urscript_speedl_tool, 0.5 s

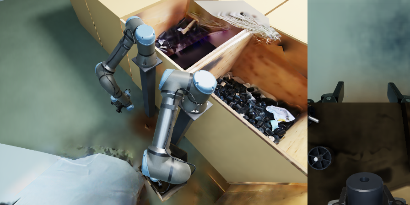R 38 1404 37, 13 99 -3, 41 -8 -91, 48. L -370 1518 763, 8 99 8, 57 -11 81, 64. Camera 1674, 0 87 49, 100 0 0

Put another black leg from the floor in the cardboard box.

speedl(in_tool([0.008, 0.020, 0.075, -0.04, 0.01, -0.04]), a=5) # right
rq_move(233) # right
speedl(in_tool([0.000, 0.000, 0.000, 0.00, 0.00, 0.00]), a=5) # left
rq_move(68) # left
